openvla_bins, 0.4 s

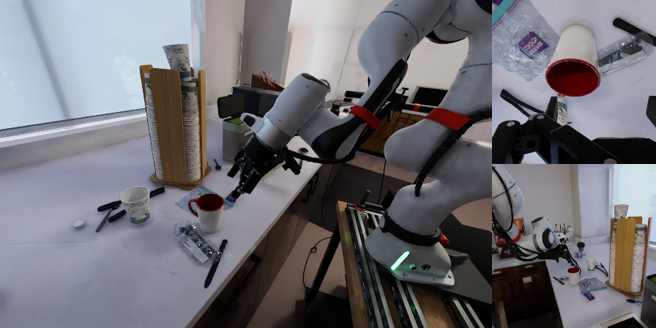R -41 64 571, -56 73 38, 17 56 -81, 88. Camera 520, 8 -88 -47

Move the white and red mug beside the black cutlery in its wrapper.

128 129 128 128 128 128 255
